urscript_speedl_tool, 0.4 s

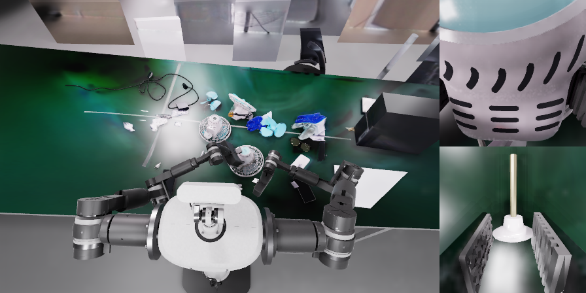R 232 1314 503, 0 100 1, 59 0 81, 28. L 112 1235 674, 54 81 23, 39 1 -92, 76. Camera 1336, 0 86 52, 100 0 0

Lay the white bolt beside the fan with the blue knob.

speedl(in_tool([0.000, 0.001, 0.002, 0.00, 0.00, 0.00]), a=5) # right
rq_move(255) # right
speedl(in_tool([0.002, -0.003, 0.003, 0.01, 0.03, 0.01]), a=5) # left
rq_move(137) # left
